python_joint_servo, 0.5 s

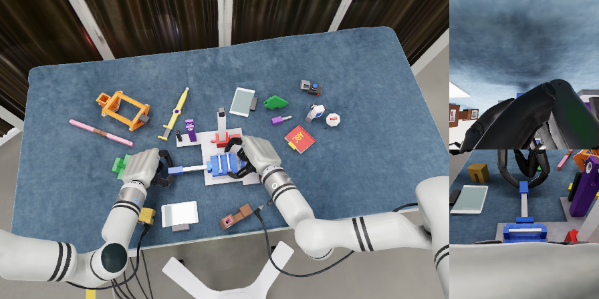R joints 40 -107 20 -99 -35 68 -36, 380 -35 42, 2 87 -50, 100 -3 0, 53, tips -21 90 118, -35 134 137, -30 86 77, -42 86 60, -61 81 54. L joints -52 -95 -3 -98 27 69 22, 384 118 21, -1 -71 -70, 100 0 -1, 16, tips 8 95 108, 32 111 139, 31 83 84, 45 84 67, 61 81 58. Camera 147 10 760, 35 -5 -93, -14 -99 0
right.servo_j([0.692, -1.864, 0.350, -1.729, -0.613, 1.184, -0.626])
right.gripper.move(0.053)
right.move_thumb(-0.021, 0.090, 0.118)
right.move_index(-0.035, 0.134, 0.137)
right.move_middle(-0.030, 0.086, 0.077)
right.move_ring(-0.042, 0.086, 0.060)
right.move_little(-0.061, 0.081, 0.054)
left.servo_j([-0.907, -1.662, -0.050, -1.717, 0.479, 1.207, 0.392])
left.gripper.move(0.016)
left.move_thumb(0.008, 0.095, 0.108)
left.move_index(0.032, 0.111, 0.139)
left.move_middle(0.031, 0.083, 0.084)
left.move_ring(0.045, 0.084, 0.067)
left.move_little(0.061, 0.081, 0.058)

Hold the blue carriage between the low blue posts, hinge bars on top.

right.gripper.move(0.004)
right.move_index(-0.035, 0.133, 0.137)
left.servo_j([-0.936, -1.696, -0.073, -1.714, 0.442, 1.226, 0.419])
left.gripper.move(0.000)
left.move_index(0.032, 0.111, 0.138)
